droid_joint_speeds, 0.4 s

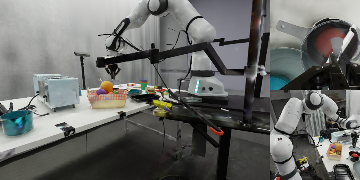R joints 9 38 -17 -96 16 133 58, 675 -54 175, 0 3 -100, 95 32 1, 12. Camera -40 1002 310, 43 -89 -19, -90 -43 0

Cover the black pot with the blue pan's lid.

[-0.01, 0.00, 0.01, -0.01, 0.00, 0.00, 0.00, 0.99]
